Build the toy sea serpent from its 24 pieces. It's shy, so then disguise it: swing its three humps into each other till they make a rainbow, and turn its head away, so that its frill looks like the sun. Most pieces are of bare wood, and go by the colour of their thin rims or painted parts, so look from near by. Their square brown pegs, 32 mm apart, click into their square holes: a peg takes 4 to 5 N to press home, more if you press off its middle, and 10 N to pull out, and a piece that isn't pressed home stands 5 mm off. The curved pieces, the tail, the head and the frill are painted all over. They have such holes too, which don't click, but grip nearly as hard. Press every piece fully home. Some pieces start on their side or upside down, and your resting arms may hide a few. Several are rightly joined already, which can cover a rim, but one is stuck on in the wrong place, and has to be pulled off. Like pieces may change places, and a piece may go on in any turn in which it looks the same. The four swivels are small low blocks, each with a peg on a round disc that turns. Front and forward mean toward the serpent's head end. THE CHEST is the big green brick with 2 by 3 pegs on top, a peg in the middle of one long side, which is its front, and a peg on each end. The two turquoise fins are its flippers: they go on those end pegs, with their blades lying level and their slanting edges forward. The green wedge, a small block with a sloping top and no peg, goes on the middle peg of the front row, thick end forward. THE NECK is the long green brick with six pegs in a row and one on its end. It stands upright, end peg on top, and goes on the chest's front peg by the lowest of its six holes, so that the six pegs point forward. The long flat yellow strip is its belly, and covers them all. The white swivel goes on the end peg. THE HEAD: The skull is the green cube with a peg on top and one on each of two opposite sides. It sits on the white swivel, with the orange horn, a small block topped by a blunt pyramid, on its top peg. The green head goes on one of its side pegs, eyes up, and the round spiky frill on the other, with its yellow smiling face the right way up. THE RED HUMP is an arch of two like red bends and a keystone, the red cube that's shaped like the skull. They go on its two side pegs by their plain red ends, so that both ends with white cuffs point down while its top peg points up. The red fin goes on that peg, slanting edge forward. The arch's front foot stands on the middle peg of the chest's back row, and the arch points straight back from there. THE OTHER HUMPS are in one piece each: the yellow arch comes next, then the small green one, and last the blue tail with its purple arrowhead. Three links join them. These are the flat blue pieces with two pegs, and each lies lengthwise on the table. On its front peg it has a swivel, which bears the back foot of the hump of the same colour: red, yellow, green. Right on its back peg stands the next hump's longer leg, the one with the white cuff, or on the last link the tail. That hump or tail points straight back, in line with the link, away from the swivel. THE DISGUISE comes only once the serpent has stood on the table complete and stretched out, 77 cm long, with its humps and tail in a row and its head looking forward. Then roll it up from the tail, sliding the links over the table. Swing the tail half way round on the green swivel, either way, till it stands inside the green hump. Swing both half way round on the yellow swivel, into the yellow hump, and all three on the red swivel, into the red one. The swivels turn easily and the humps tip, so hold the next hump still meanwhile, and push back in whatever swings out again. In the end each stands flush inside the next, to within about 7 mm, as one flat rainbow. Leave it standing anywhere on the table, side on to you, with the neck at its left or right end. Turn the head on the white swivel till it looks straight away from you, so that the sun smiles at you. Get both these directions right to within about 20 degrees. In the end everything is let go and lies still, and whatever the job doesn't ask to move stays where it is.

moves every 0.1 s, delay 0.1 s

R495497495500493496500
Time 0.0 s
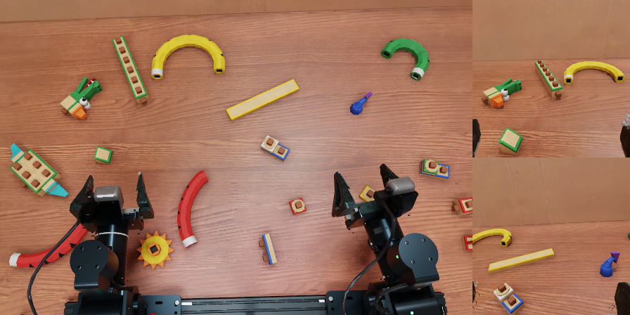C571 R555685307478509597597515520092 L440688305494512599600504506092

R489494490500487491500
R483494487499481487500
R477489486501476485500
R476486485502473485500
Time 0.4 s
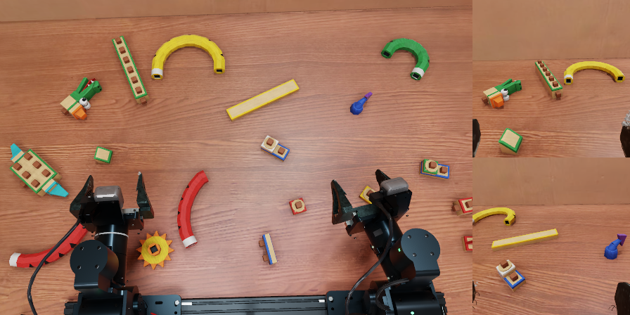C571 R554692305471520593595512527092 L440688305494512599600504506092

R475488485502472484500
R474488484503471484500
R473487484505471484500
R476487485505472484500
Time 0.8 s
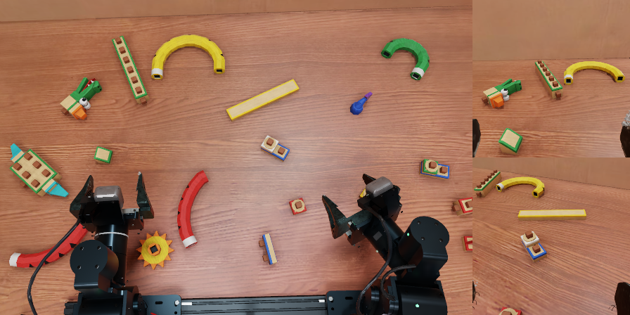C571 R549695300453533582587504549092 L440688305494512599600504506092

R478487487505473484500
R480487489506473484500
R481487490507473484500
R481488490507473484500
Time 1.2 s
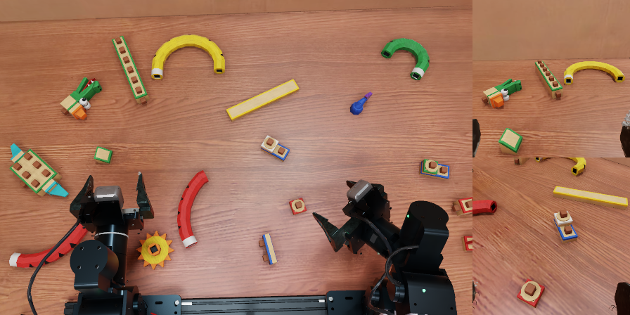C571 R543699295439546565573499569092 L440688305494512599600504506092

R480489490507473485500
R481490492507473486500
R482491493507474486500
R483492494506475486500
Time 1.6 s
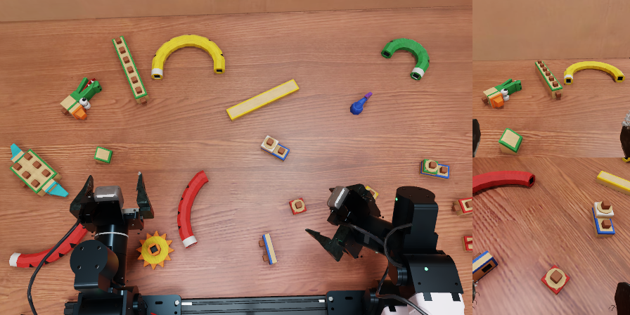C571 R537702290431559542549495587092 L440688305494512599600504506092

R484493495506476486500
R485495496506477486500
R485496497505477486500
R485497497504477487500
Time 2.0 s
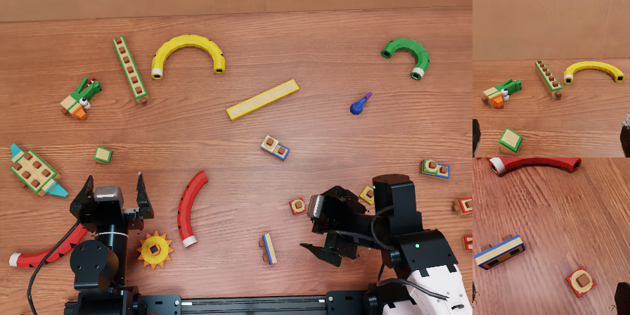C571 R532704285431569524527494596092 L440688305494512599600504506092

R485497498504477487500
R485498497504477488500
R484498498504477488500
R484499498503477489500
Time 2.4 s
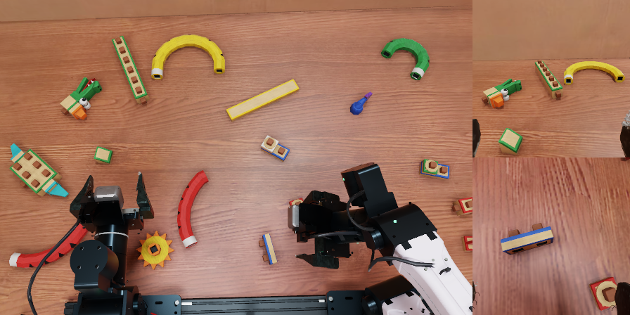C571 R527708281439579503502499600092 L440688305494512599600504506092

R483500498502478489500
R487508498503484492500
R491513499503490496500
R495515500503494498500
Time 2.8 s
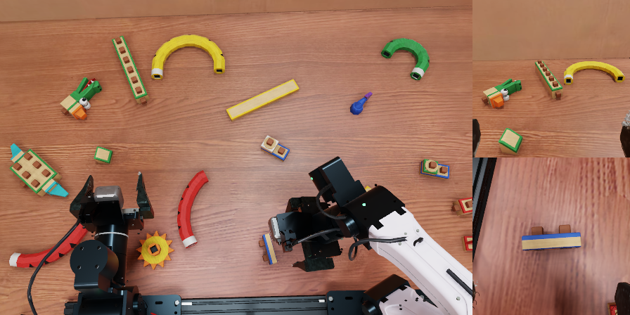C571 R524711277450586488482503598092 L440688305494512599600504506092

R498518495500495498500
R499517493499496498500
R498513494500496498500
R498510496500497499500
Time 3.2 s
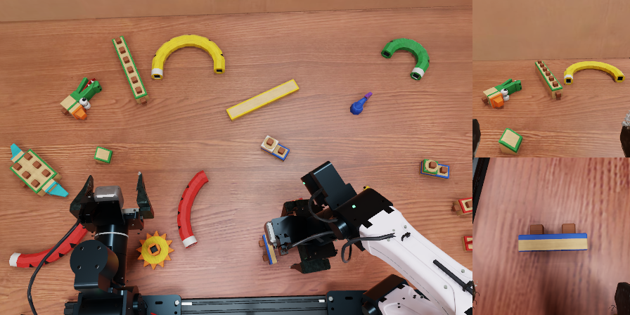C571 R523717276452587486479504598092 L440688305494512599600504506092

R498507498
R496499502502499501500
R493492506504499502500
R493492507504499503500
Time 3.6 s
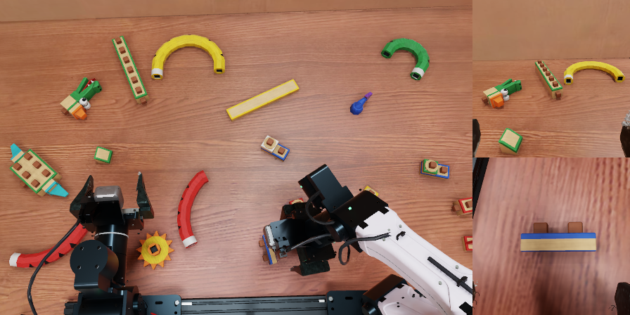C571 R523719275454587486478504597092 L440688305494512599600504506092

R493492507504499503500
R493492507504499503500
R494492506503499503500
R494492506503499503500
R494492506503499503500
R494492506503499503500
R493492506503499503500
R494492506503499503500
R494492506503499502500
R494492506503499502500
R494492506503499503500
R494492506503499502500
R494493506503499502500
R494493506503499502500
R494493505503499502500
R494493506503499502500
R494493506503499502500
R495493506503499502500
R496495504502499502500
R499498502501500501500
R500500500500500500500
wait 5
R496507499
R491515497
R488521494
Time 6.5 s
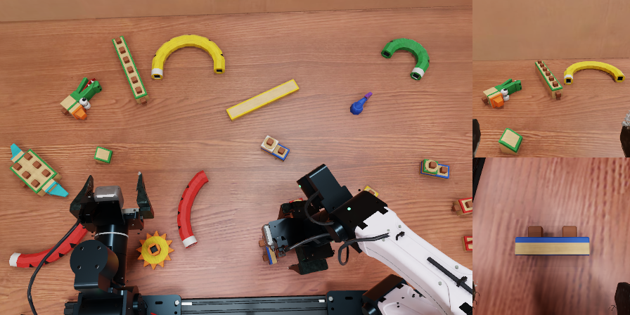C571 R521719277452587488477501597092 L440688305494512599600504506092

R491525490497501498500
R493524491497502497500
R496523491496502497500
R499521491496502496500
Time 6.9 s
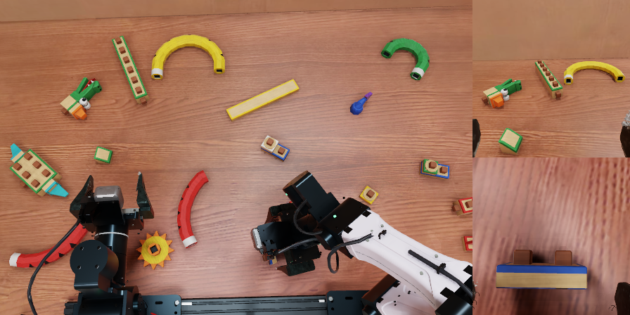C571 R516724277450586489476498597092 L440688305494512599600504506092

R500518492496501497500
R500516493497501497500
R500515493498501497500
R501513493498501497500
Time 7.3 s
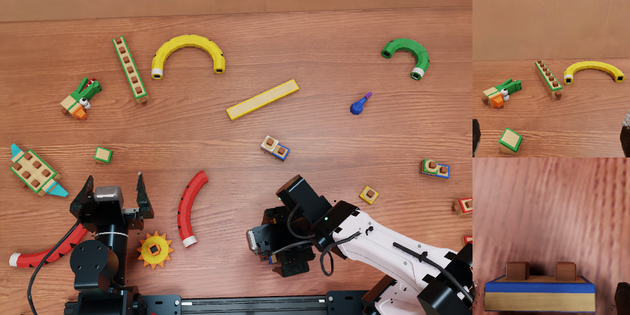C571 R514728276451586488476500597092 L440688305494512599600504506092

R502512494498501497500
R502508496
R502506496499500498500
R502504497
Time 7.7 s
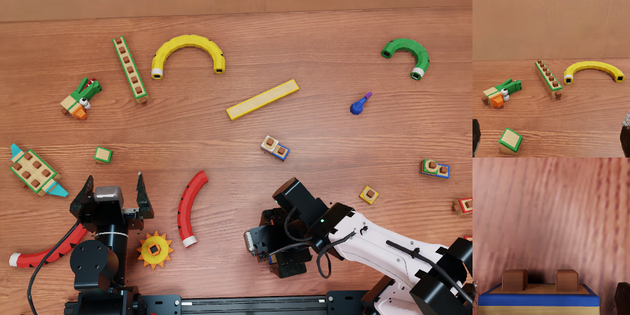C571 R513730276451586489477500597092 L440688305494512599600504506092

R502504497
R502504497
R502504497
R502504497
R502504497
R502504498
R502503498
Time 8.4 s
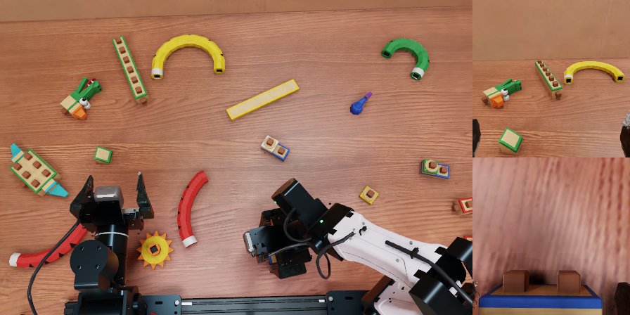C571 R513730276451587489477500597092 L440688305494512599600504506092

R502503498
R502503498
R502503498
R502503498
R502502497
R502502498
R502502498
R501501498
R501502498
R501501499
R501501499
R501501499
R501501499
R501501499
R501501499
R501501499
R501501499499501500460
R501501499499500500460
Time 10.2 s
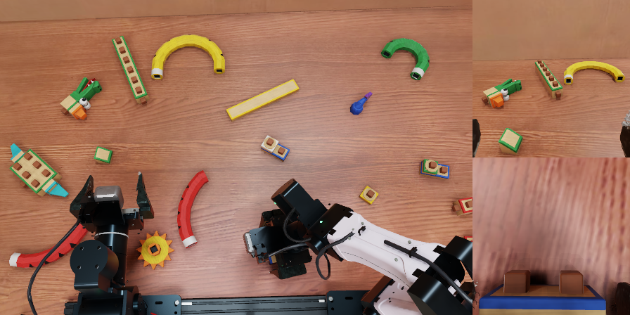C571 R513730275452587488477500597083 L440688305494512599600504506092

R501501499500500500460
R501500500500500500460
R501500500500500500460
R500500500500500500460
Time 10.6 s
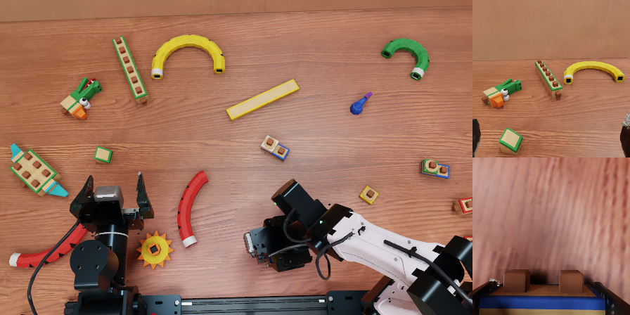C571 R513731275452587488477501597063 L440688305494512599600504506092

hold
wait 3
R498487503501500502490 L502497500497502499466
R495474506503500503490 L504494500495505498466
R490462511505500505490 L506489501494507497484
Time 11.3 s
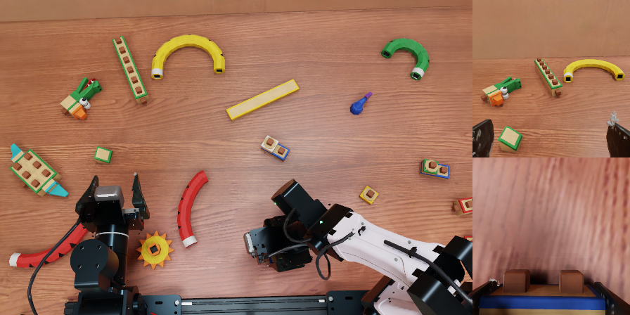C571 R515730273454588486477504597063 L440691305495518598600504505059

R482452519508500508490 L508479501496509497500
R474447526511501513490 L511480501494511496500
R472448526511502516490 L513483501491513495500
R474454522509503515490 L513484501493513496500
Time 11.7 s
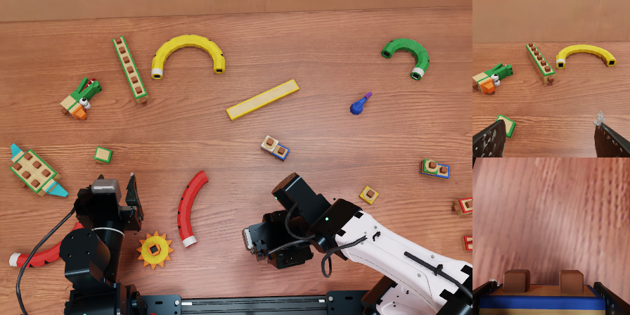C571 R512720277449586491477497597063 L441689305501527596600500499059

R469460524508504518490 L515483502492515495500
R464464528508504521490 L517484501490517494500
R463469527507504522490 L518483502488519494500
R465476523505504520490 L518482502489520494500
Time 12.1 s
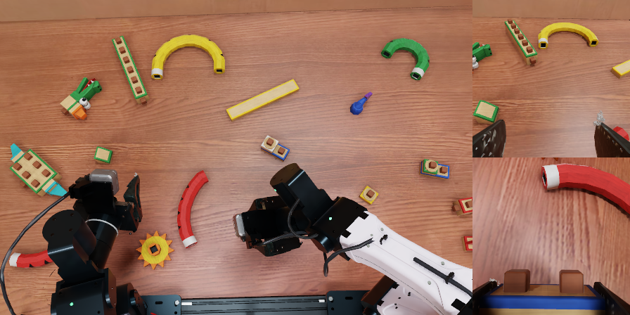C571 R502712285435576502483482597063 L443689305514542589599491489059

R468482521503505519490 L518481503489520494500
R471487518502505518490 L518480503490520494500
R472489516501504517490 L517480504491519494500
R472488516501504517490 L514481504492518494500
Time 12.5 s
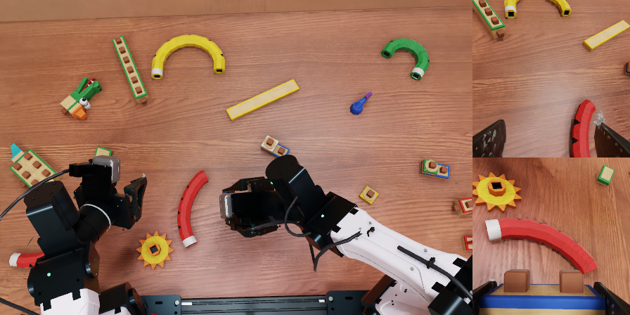C571 R491704295419557515494468594063 L448689305532558574595478476059

R480491510499502512490 L510482505497514496500
R484491508499502509490 L508483505499512497500
R482487510501501510490 L507484504499510497500
R479481514503502512490 L507484505498510497500
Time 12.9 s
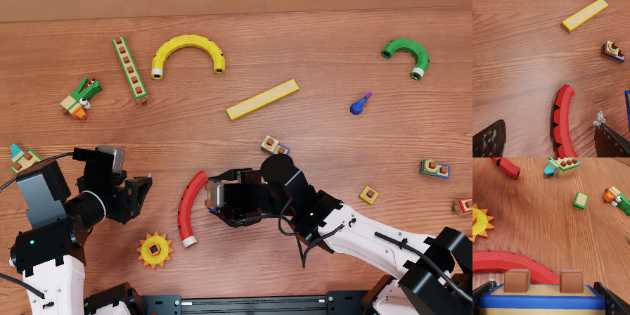C571 R483701300412543519502463593063 L451688304545565561589468468059

R477480516504502512490 L506485505498510497500
R476476518504502512490 L507485505498510497500
R475474521505503513490 L507486505498510496500
R475470523506504514490 L507486505498510496500
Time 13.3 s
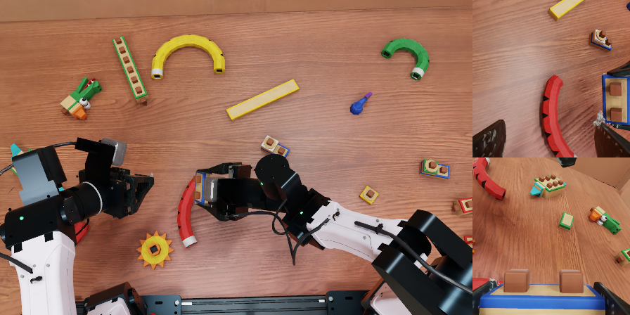C571 R477698304408532522508460591063 L452687304552569551585462465059

R475472523506504513490 L508487505497510496500
R483493517504504510490 L509486505496512495500
R490513511502504507490 L510486505494513494500
R496522506499503503490 L510487506496512495500
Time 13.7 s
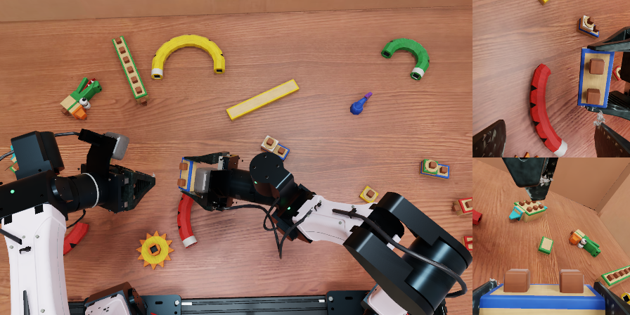C571 R470694309405515526516455588063 L454686303560572535579452463059

R500518502497503500490 L515492508496513494500
R502506500 L520496509493513493500
R501497501 L522504507495510494500
R501497502 L520507505499506495500
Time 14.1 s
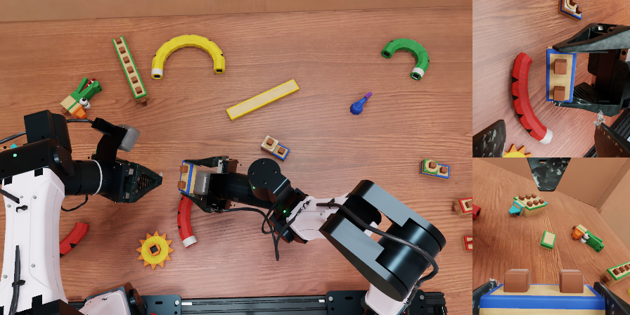C571 R471700309405517527517457589063 L458687304566572520573445460059

R500496502 L517507502501502496500
R500496502 L515510498498500496500
R500496502 L513508497497499496500
R500496502 L511505497498499496500
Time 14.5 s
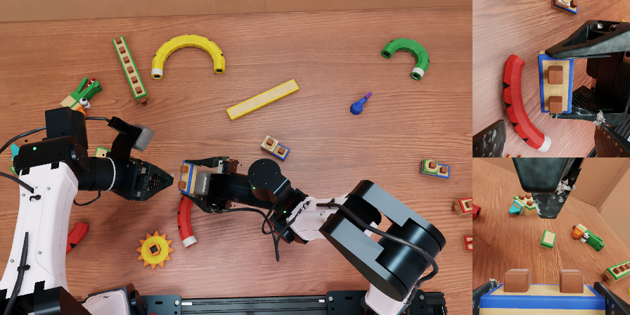C571 R471700309405517527517457589063 L463692305567572517571444457059

R500496502 L510504497499499496500
R500496502 L509501498499499497500
R500496502 L507496501501499497500
R500496502 L505491504503499497500
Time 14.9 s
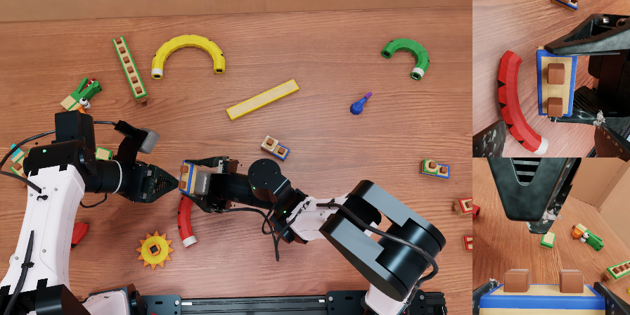C571 R471700309405517527518457589063 L464694305568572516571442459059

R500497501 L503489505504500498500
R500497501 L504490504504500498500
R500497500 L504490504504500498500
R500497500 L504490504504500497500
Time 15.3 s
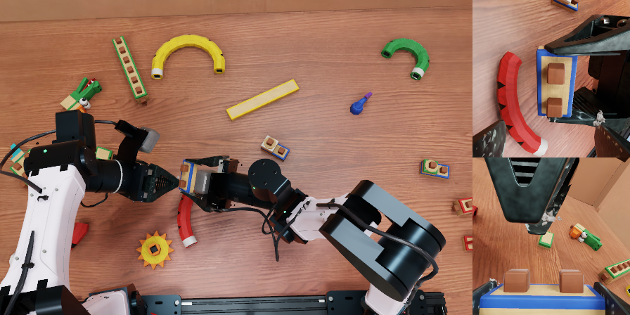C571 R471699309405517528519457588063 L464694305568572516571443459058

R500497500 L503490504503500497500
R500497500 L503490504503500498500
R500497500 L503490504503500497500
R500497500 L503490504503500497500
R500497500 L503490504503500498500
R500497500 L503490504503500498500
R500498500 L503490504503500497500
R500498500 L503490504503500497500
R500498500 L503490504503500498500
R500498500 L503490504503500497500
R500497500 L502493503503500498500
R500498500 L501498501501500499500
R500498500 L500500500500500500500
R500498500
R500498500
R500498500
R500498500
R500498500
R500498500
R500498500
R500498500
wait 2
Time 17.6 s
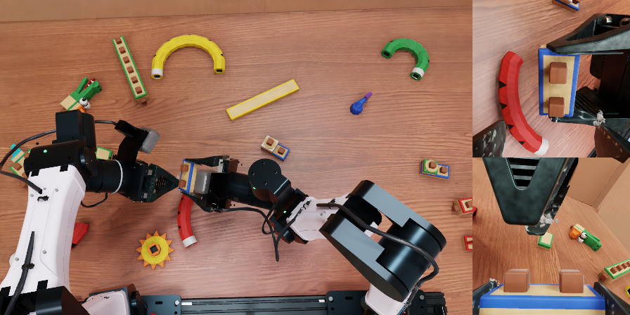C571 R471699309405517528519457588063 L464694305567572516571443459058

hold
hold
hold
L509506505501500497500
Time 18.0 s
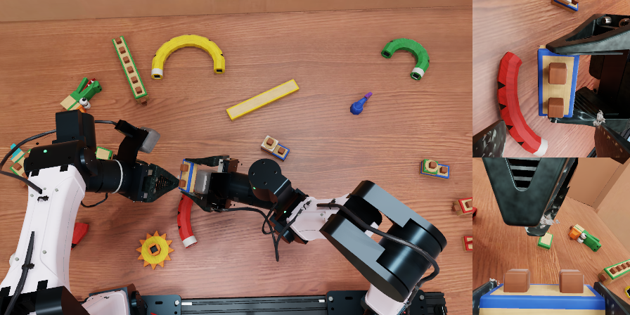C571 R471699309405516528519457588063 L464694305567572516571443459058

L515512509501501495500
L515513505499500494500
L514515501495499496500
L513514500495499498500
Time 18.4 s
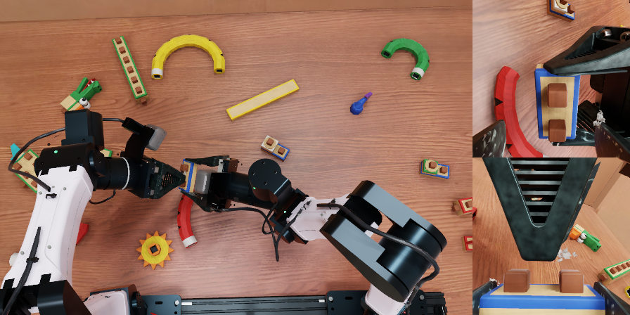C571 R471699309405516528519457588063 L468696308570569519569442455058

L513515500495499499500
L508512499495499499500
L506511498496498499500
L506510500497499500500
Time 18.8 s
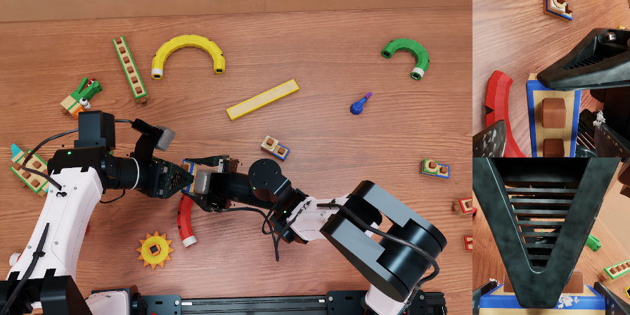C571 R471699309405516528519457588063 L471699308571568518568441456058

L507510499497499500500
L506508500
L504508500497499500500
L503505501499499501500
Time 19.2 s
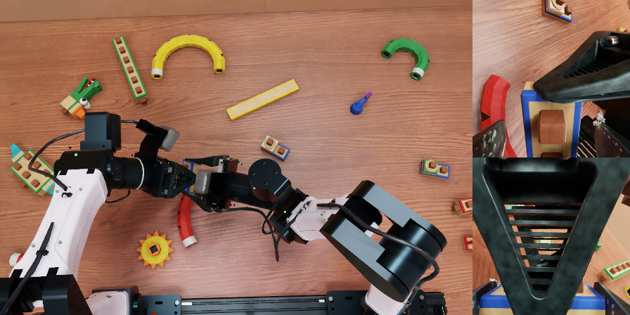C571 R471699309405516528519457588063 L473700309571568518567441456058

L501502501
L500502500
L500502500
L499502500
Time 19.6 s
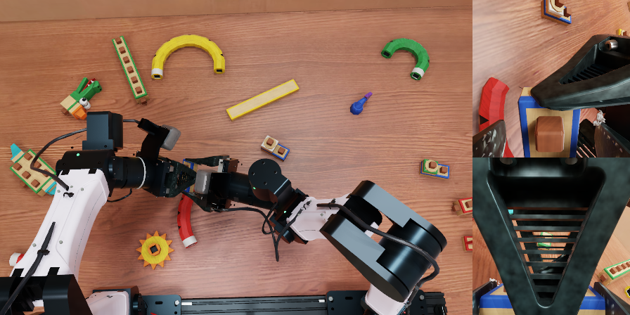C571 R471699309405516528519457588063 L474700309571567518567441456058

L499502500
L499502500
L499502500
L499502500
L499502500
L500502500
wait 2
L499501500500500500460
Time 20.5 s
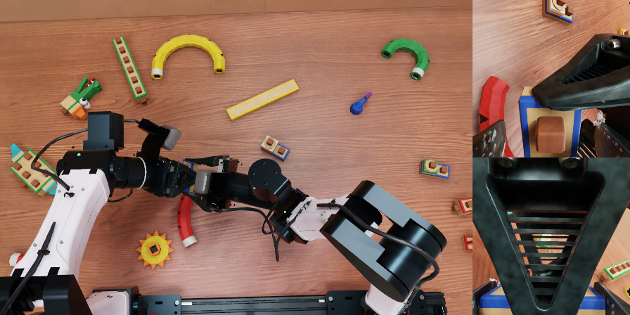C571 R471699309405516528519457588063 L474700309571568518568441457058

L499501500501500500460
L500501500501500500464
L499501500500500500470
L499501500500500500470
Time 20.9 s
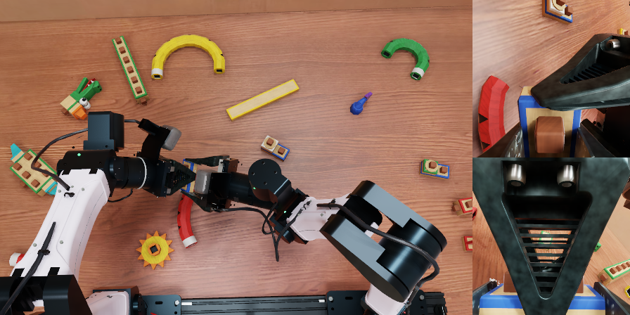C571 R471699309405516528519457588063 L474700309571568518568441457031

L499501500501500500470
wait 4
R500500500501500500530
R500500500501500500530
R500500500500500500525
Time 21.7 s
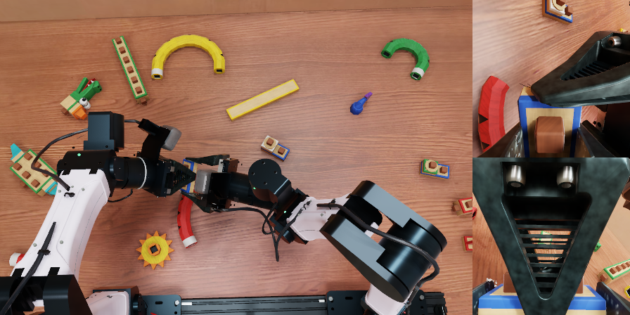C571 R471699309405516528519457588091 L474700309571568518568441457031

hold
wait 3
R513496495501500500500
R527492490
R523493491
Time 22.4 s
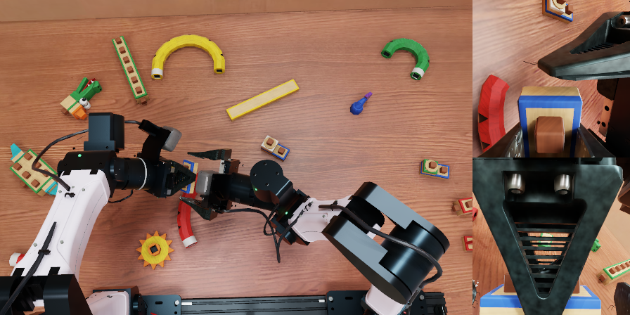C571 R473698308405516528519457588091 L474701309571568518568441456031

R526495489
R529502483
R530503482
R524502476
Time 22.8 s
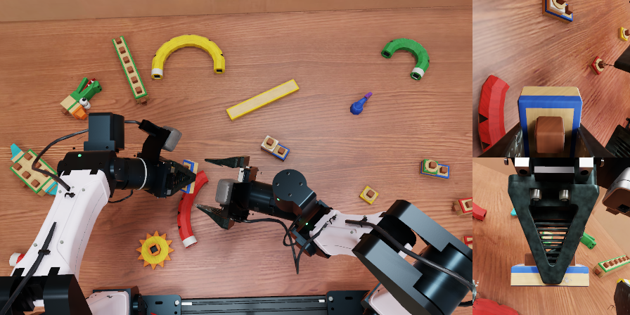C571 R481695303405515529520457588091 L474700309571568518568441456031

R520503469
R518505467
R515504465 L503498507502504503490
R514506464 L507498514505508507490
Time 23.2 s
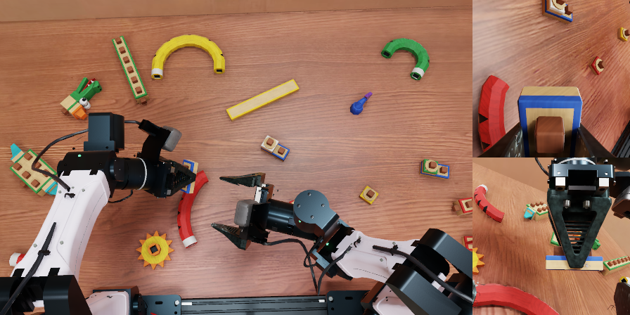C571 R488693292405514527519456588091 L474700309571568518568441456031

R513507467498502498500 L507496519507510509490
R507507484498503498500 L509502519506513511490
R502508500497504498500 L509508516505515513490
R500510505497504497500 L511513515504517515490
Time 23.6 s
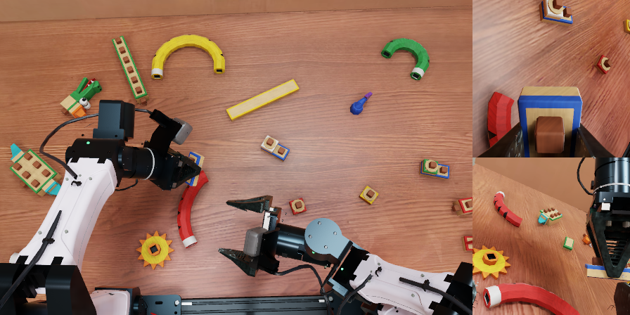C571 R491693282404513526518455587091 L477700313566573514566451443031

R500510504497502497500 L510513514505518516490
R499510503497501497500 L510513515506518516490
R499510502497501497500 L510513515506518516490
R499510502497501497500 L510514515506518517490
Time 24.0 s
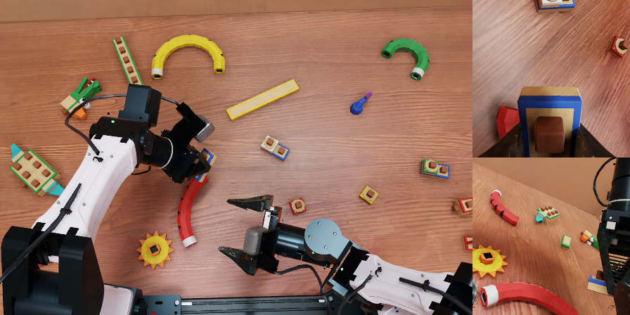C571 R491693283405513527519455587091 L482704316557582505560464428031

R500510502497501497500 L509515515506518517490
R500510502497501497500 L509515515506518517490
R499509502497501497500 L508515515506518517490
R499509502497501497500 L509515515506518517490
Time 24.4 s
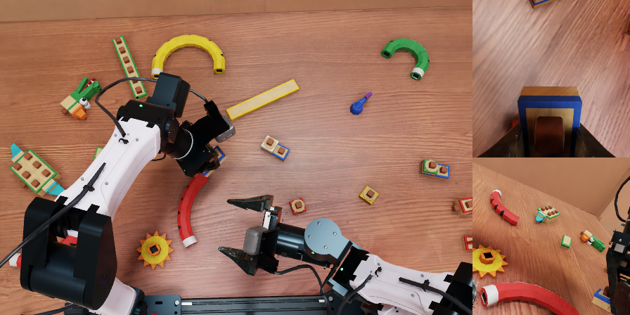C571 R491693283405513527519455587091 L486707319546589501550475417031

R499509502497501497500 L508515515506518517490
R499507502498501498500 L508515515505518517490
R499507502498501498500 L508516514505518518490
R499507502498501498500 L508516515506518518490
